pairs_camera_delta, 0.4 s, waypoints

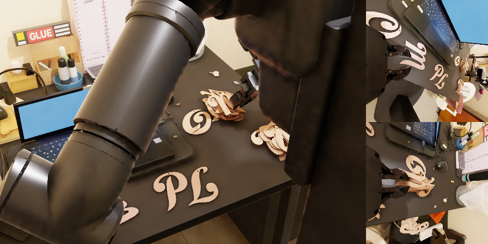R 159 -55 1330, -34 40 85, 84 -27 46, 18. L -184 228 1026, 34 23 91, 86 31 -40, 31. Camera 838, 0 -79 -61

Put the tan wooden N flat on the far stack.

R: position x=+4 y=-17 z=+29 rotation rx=+0.2 ry=-4.9 rz=-3.1 grip=-18 | L: position x=+0 y=+0 z=+0 grip=-1
